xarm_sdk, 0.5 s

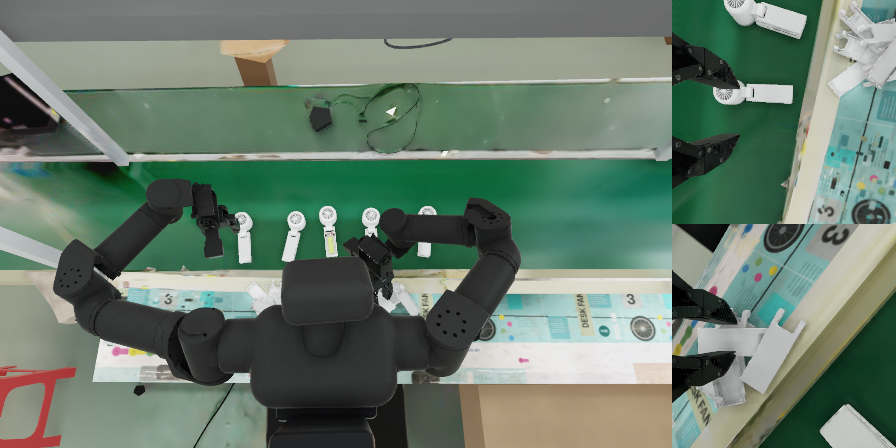R 155 -160 44, -42 -13 -90, 60 -78 -17, 37. L 351 333 138, 2 8 -100, -19 98 7, 62. Camera -36 -31 1323, 33 1 -94, 0 -100 -1
right.set_servo_cartesian([154.7, -159.6, 43.9, -169.4, 24.1, 41.8])
right.set_gripper_position(288)
left.set_servo_cartesian([350.7, 332.7, 137.8, 175.7, 2.0, -169.2])
left.set_gripper_position(485)

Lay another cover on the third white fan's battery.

right.set_servo_cartesian([148.1, -164.2, 51.1, -169.4, 24.1, 42.0])
right.set_gripper_position(211)
left.set_servo_cartesian([350.6, 332.4, 137.6, 175.7, 2.1, -169.2])
left.set_gripper_position(495)
